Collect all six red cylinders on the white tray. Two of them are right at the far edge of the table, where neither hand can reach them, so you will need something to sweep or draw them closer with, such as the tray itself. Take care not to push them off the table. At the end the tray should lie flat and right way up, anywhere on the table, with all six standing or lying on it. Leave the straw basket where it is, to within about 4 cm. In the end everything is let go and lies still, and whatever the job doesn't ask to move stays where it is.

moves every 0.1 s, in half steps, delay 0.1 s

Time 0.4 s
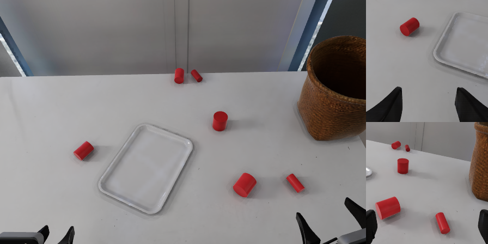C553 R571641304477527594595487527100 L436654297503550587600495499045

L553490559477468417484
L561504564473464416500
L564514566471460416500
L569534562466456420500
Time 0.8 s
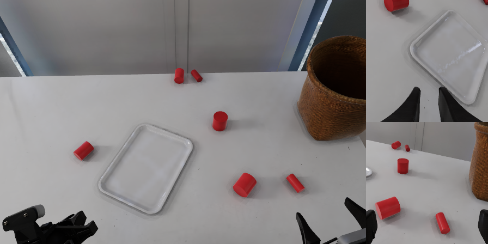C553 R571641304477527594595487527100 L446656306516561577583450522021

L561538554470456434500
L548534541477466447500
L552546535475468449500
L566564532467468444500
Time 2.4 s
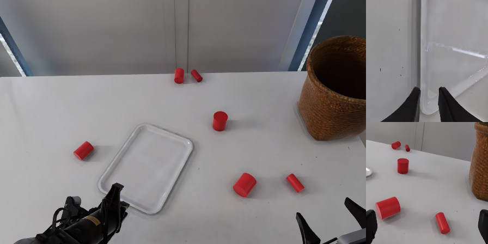C553 R571641304477527594595487527100 L463673316527574562531433567021

L502504504496500502500
L506508508492500504500
L507520514488498503500
L507532516486498505500
L507540514488500503500
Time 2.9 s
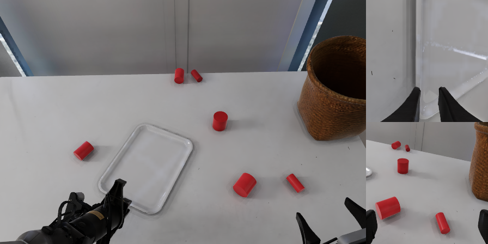C553 R571641304477527594595487527100 L464674319526576560530435569021

L505542514492502504500
L505536510
L505526510
L504516508
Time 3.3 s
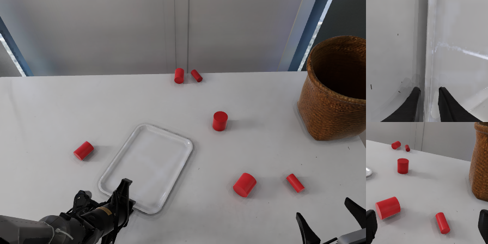C553 R571641304477527594595487527100 L466681321525579556532439572021

L502510506
L498510500
L494510496
L494510494
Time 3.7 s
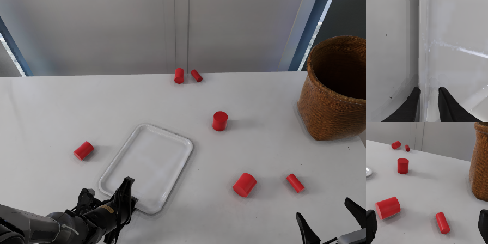C553 R571641304477527594595487527100 L467681323526577558532437570020

L494510492
L494510492
L494510492
L494510494
L494508494
L494508494
L494508494
L494508494
L494508494
L494508494
L494508494
L494508494
L494508494
L494508494498498502479
L494508494498498502479
L496502496498500502493
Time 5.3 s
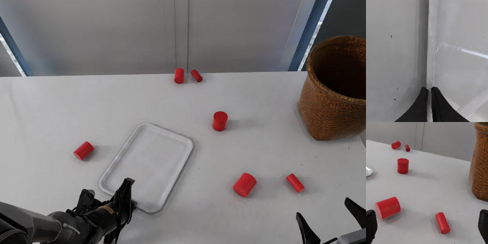C553 R571641304477527594595487527100 L466682323526578557532438571006

L498500496500500500494
L498500496500500500494
L498500496500500500494
L500488500506500496494
L504478502512500493494
L507446510531500486494
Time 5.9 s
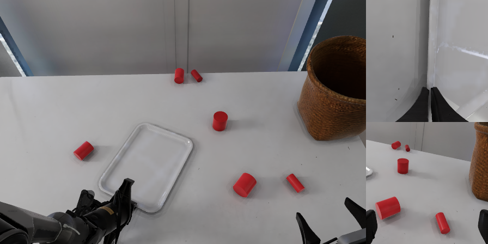C553 R571641304477527594595487527100 L466682322526578557532437571006

L513414521547500477494
L515384527562500471494
L514364531568500470495
L512376529562500473496
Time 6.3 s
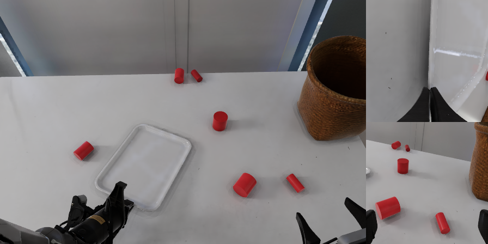C553 R571641304477527594595487527100 L465673321532562572525422557004

L511392527551500479496
L511420523537502484496
L511440521527502489496
L513454519521502491496
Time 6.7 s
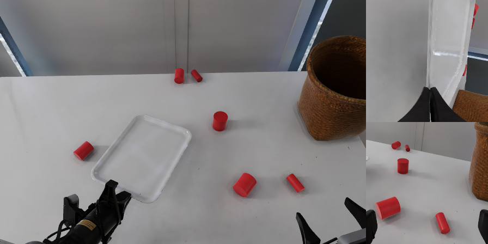C553 R571641304477527594595487527100 L465665322535549580519413545004

L513456519518502493496
L513456519518502493496
L513458519518502493497
L511464517516502493497
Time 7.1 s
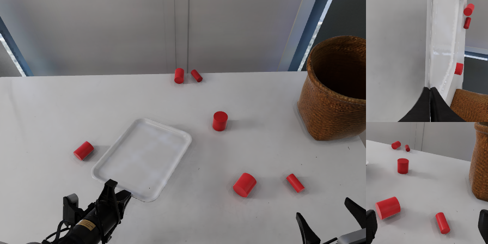C553 R571641304477527594595487527100 L466663322536547581519412543004

L509472515512500495497
L506484508506500496497
L504492504
hold
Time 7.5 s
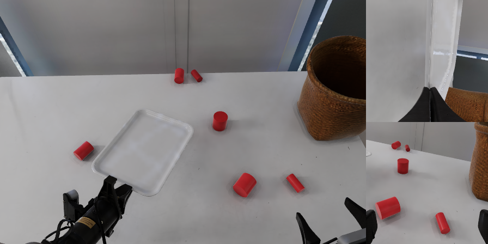C553 R571641304477527594595487527100 L467659324537541583517409538004

hold
hold
hold
hold
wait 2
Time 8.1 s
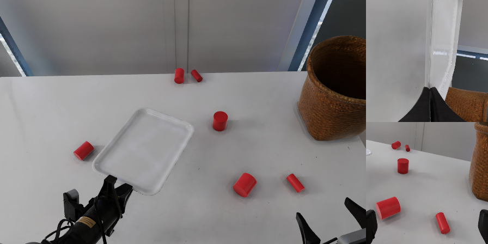C553 R571641304477527594595487527100 L467659324537541583517409537004

hold
hold
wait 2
L503498514504502502497
L508494529506502506497
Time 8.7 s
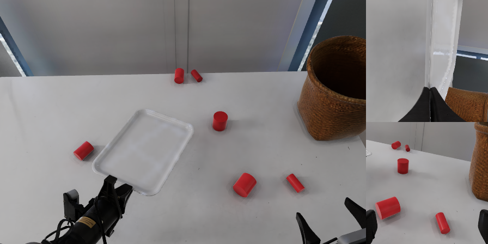C553 R571641304477527594595487527100 L467659324537541583516409538004

L519488559511506513497
L523486583517508519497
L526482616523510527497
L527480634526512534497
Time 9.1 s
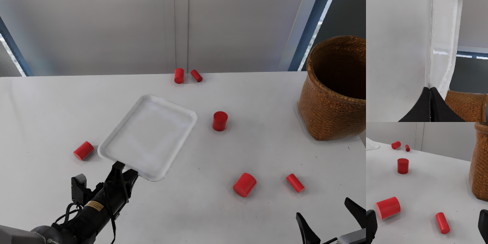C553 R571641304477527594595487527100 L471656338536536586523407529004

L524476646528514538497
L520476649530512540497
L514478649532512544497
L508480651531512546497
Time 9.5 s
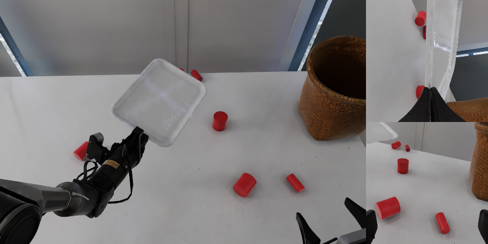C553 R571641304477527594595487527100 L475651360536528589540409513004

L502480650533510550497
L497478652535510552497
L491478652537508556497
L485476651539508560497
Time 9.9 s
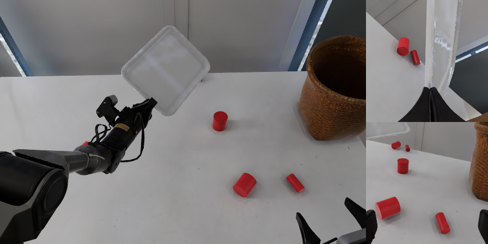C553 R571641304477527594595487527100 L476647390534518592565424491004

L482478645538506564497
L478478641540504566497
L475480631540502570497
L473480621542500570497
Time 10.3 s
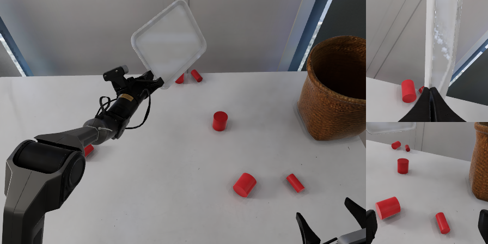C553 R571641304477527594595487527100 L474644414533509594586456474004

L474482599536500564497
L474484579533498558497
L479490553524498543497
L482492537518496533497
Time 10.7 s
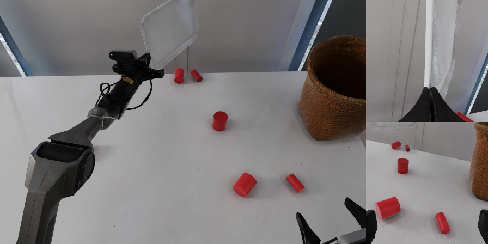C553 R571641304477527594595487527100 L471642428532502595594489468004

L487494519509498519497
L489494509506498508497
L492494504
L490492503
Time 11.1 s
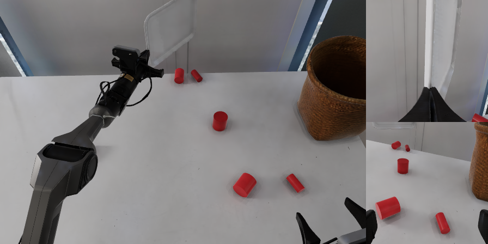C553 R571641304477527594595487527100 L470643431532500595595501468004

L490492503
L490492503
L492492502
L494494502
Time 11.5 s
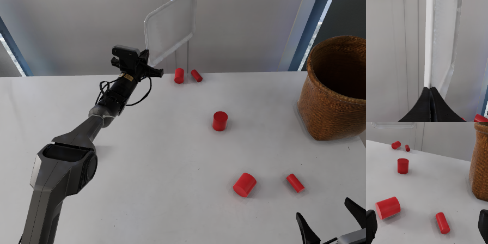C553 R571641304477527594595487527100 L470642431531500595595502469004

L498496500
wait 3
L500510500
L500522502
L498550502
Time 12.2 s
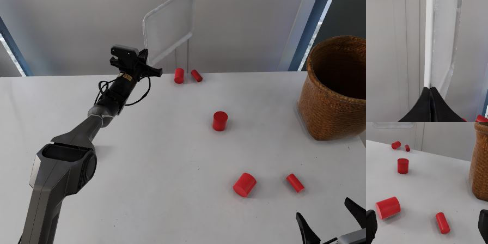C553 R571641304477527594595487527100 L469643432531499595595501469004

L498576504
L496586502
L498588502
L500572500
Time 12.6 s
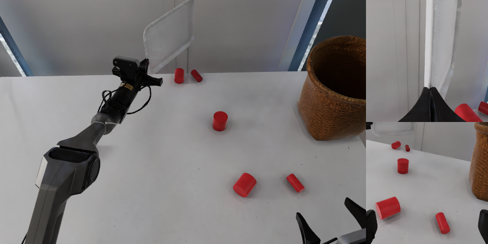C553 R571641304477527594595487527100 L469654432531500595595501469004

L500552498
L508528494502502500497
L516512493
L531502486502506500497
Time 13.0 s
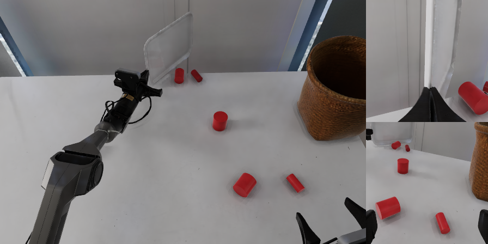C553 R571641304477527594595487527100 L468664431531501595595500469004

L545502479502508502497
L556504471500510502497
L562498467502510502497
L570492462502510500497
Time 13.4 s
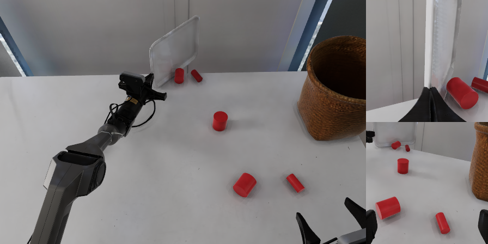C553 R571641304477527594595487527100 L474665428535501594594500465004

L574492458502512500497
L577492454502512500497
L577494452502514502497
L577496448502514502497
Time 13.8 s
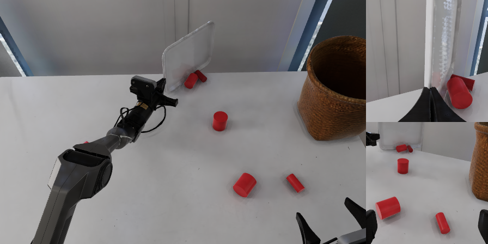C553 R571641304477527594595487527100 L484665422540501591591500460004

L575494448502514502497
L575494446502514500497
L573496444502514500497
L573496442502512500497
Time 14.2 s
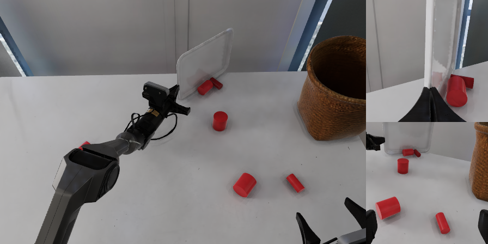C553 R571641304477527594595487527100 L497665413548501588588500452004

L571496440502512502497
L567494442504512502497
L565494442504512502497
L557496447502512500497
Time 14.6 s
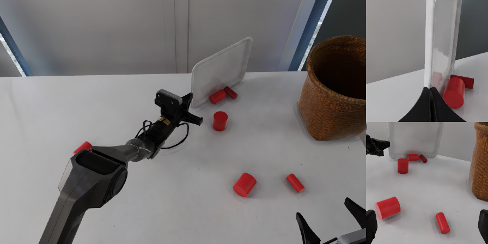C553 R571641304477527594595487527100 L508665403554501584584500446004

L551496451502510500497
L540496460502508500497
L532496466502506500497
L523496475
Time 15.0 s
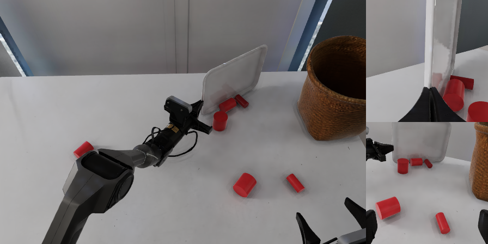C553 R571641304477527594595487527100 L515665397558501581581500442004

L517494481
L511494487
L507496490
L504496492
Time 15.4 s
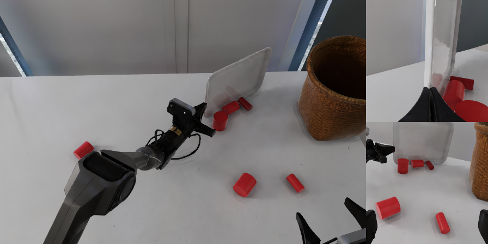C553 R571641304477527594595487527100 L516665395559500581581500441004

L504496494
L504496494
L504496494
L504498494
L504498496
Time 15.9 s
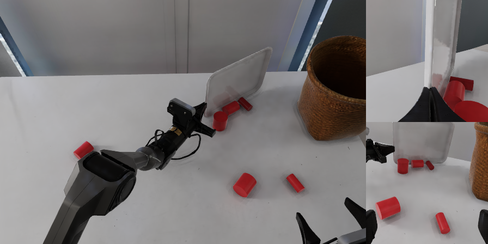C553 R571641304477527594595487527100 L517664395559500581581500441004

L504500496
hold
hold
hold
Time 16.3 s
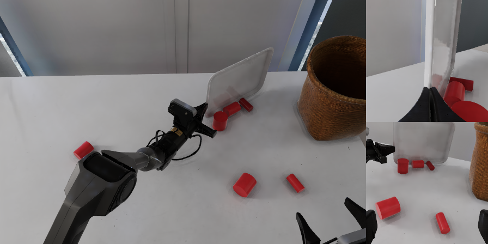C553 R571641304477527594595487527100 L517664394559500581581501441004

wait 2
R498484504496500500477 L496494506
R496468506490500501477 L491486512
R489430523480500501489 L487458519
R482404541472502502500 L481434525
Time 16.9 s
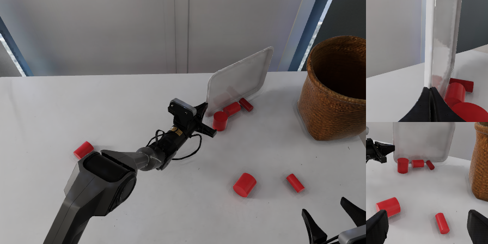C553 R571636305478532592595487527077 L517662395559500581581501441004

R472392569468502504500 L496418504489500489497
R463396586466504504500 L513410479479500477497
R454416608464504502500 L538438430460498458497
R447432623462506502500 L554472393445494445497
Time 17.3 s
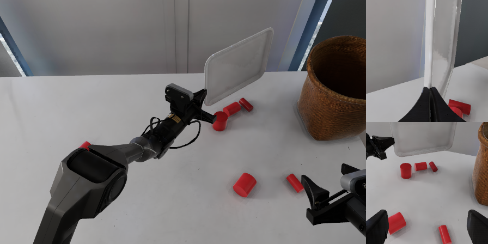C553 R565618318478548585596495528077 L517646393557499582581487443004

R442460639462506498500 L556506361431490438497
R438482647462506498500 L545524348427488438497
R433512650464506496500 L519532347427484440497
R429534650464508496500 L496534350429480442497
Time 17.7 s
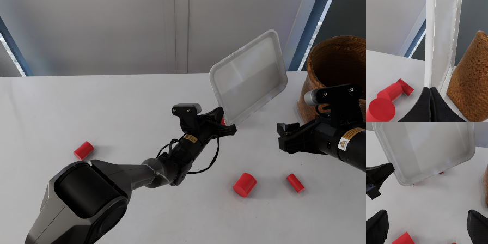C553 R554614343481566573597500525077 L526646367554511583571441462004

R428558642466508496500 L472540352433476448497
R430574634468508496500 L460546354435474452497
R435596623468508494500 L444550357438472458497
R437610615470508492500 L432554362440470461497
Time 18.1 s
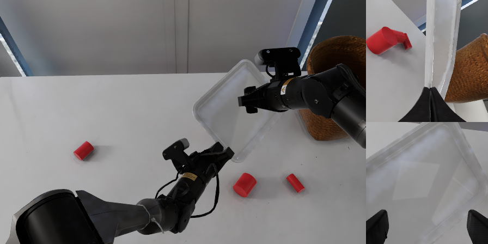C553 R543624364485578561598503521077 L521650345548525584555417494004

R440624599470508492500 L417558369444468467497
R445634589472508492500 L409560375448468469497
R454640572474508493500 L402560384453468475497
R459640558476506493500 L398558394457470480497
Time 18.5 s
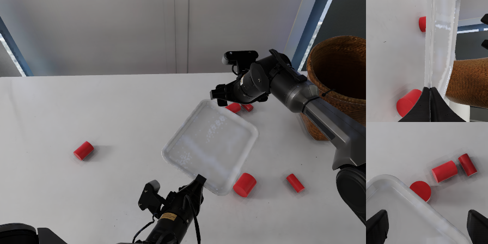C553 R532649383490588546599502516077 L505657321537543583531411533003

R470612538480506493500 L416546423467476486497
R479582523486504493500 L435538446476482491497
R489540509492502496500 L468526468486492497497
R496510504 L487520483492500502497
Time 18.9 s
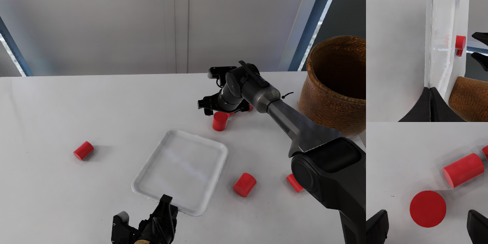C553 R528665388494592538599501514077 L493661311530551581517414548003

R500496502 L498514492496504504497
R500494500 L500514494498504506497
R500496500 L500514494498506508497
L500514494498506508497
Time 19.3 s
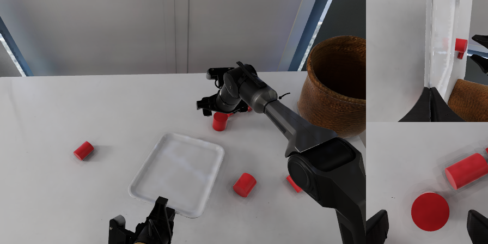C553 R528666388494593537599501514077 L493661311530551581515414549003

L498514494498506508497
L500512494498504506497
L500510496
L502506498
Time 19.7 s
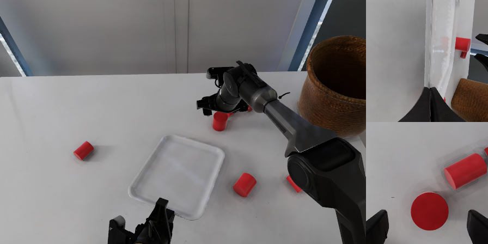C553 R528666388495593537599500514077 L492662310529553580517415550003

hold
hold
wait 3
R502508500 L502510500496500502497
R502516500 L502522500492500504497
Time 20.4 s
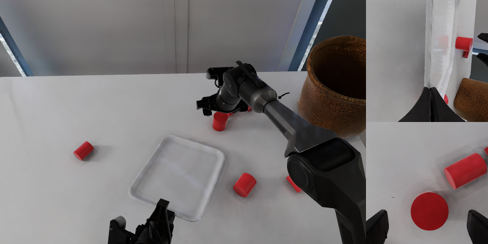C553 R528666388495593537599500514077 L492663310529554579519416550003

R502534504 L502544498482500505497
R502550506 L502560498476500507497
R502560506 L500570496471500508497
R502562506 L493584486463498512497
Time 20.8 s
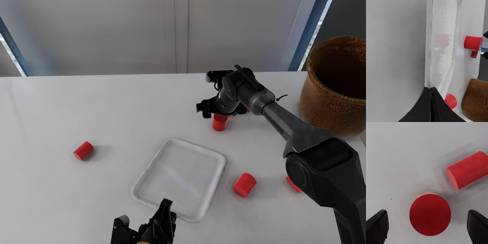C553 R528672389495593537599500514077 L494668311529558576522419554004

R502550506 L489582477463498512497
R500538506 L487574475467498510496
R500526504 L487558477473498509496
R500518504 L487550479476498507496
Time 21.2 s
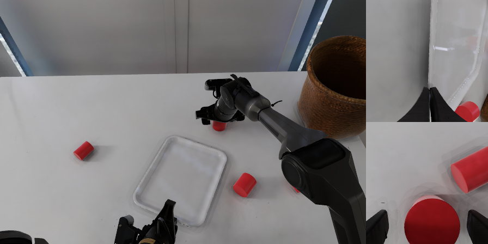C553 R528678389495593537599500514077 L493676310526568569526427563005

R502512502 L487538479480498505496
R502508500 L487532481484496503496
R502506500 L489528481484496503496
R502506500 L489528481486496503496
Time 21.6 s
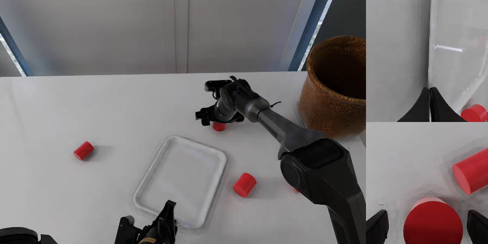C553 R528679390495593537599500514077 L493678310525570567526428565005

R502504500 L489526481486496503496
L489526481486498503496
L491522483488498501496
L491520485490498501495
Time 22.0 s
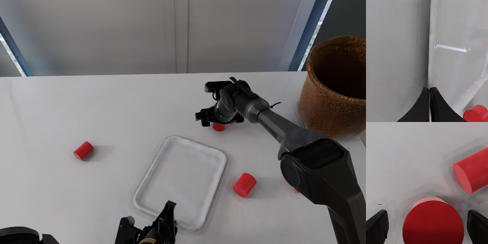C553 R528680389495593537599500514077 L493679310525571566527429566005

L493514490492498502495
L492510494494498502495
L494506496
L496502498
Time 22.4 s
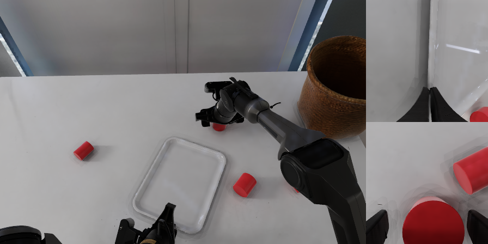C553 R528680389495593537599500514077 L493681308524574563527432568005

L496500500
hold
hold
hold
R500498502500502500460 L498498502502498500515
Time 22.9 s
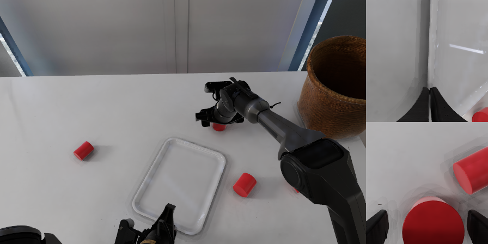C553 R528680389495593537599500514077 L492681308524574563528433569005

R500498502500502500460 L498496502502498498515
R500498502500500500460 L500484502504500498511
R500500500500500500460 L500476498
R500500500500500500460 L499462490504504498500
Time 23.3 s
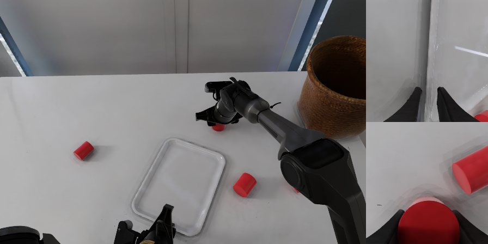C553 R528680389495593537599500514044 L491681307522576561526435571019

R500500500500500500460 L501446486506506496500
L507442490508506494500
L506450496510506497500
L508464502510504497500
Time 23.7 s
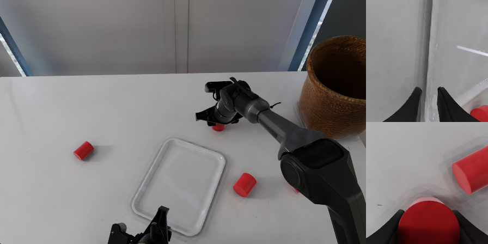C553 R528680389495593537599500514044 L489676303524576560525435572019

L510472507510504499500
L509476511510504499500
L511478513510504499500
L511478513510504497500
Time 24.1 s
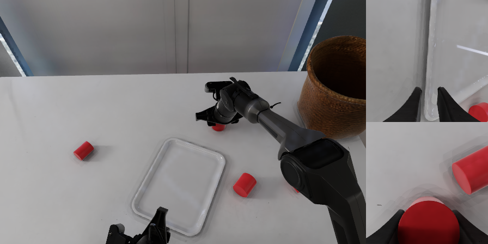C553 R528680389495593537599500514044 L489675303524576560526435572019

L511478513510504497500
L509480513508502496500
L507484510508502498500
L508490508
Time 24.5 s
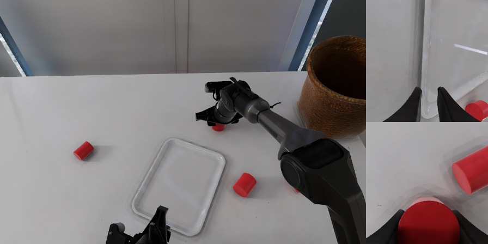C553 R528680389495593537599500514044 L489674303525575562525434570019

L508492504
L506496502
hold
hold
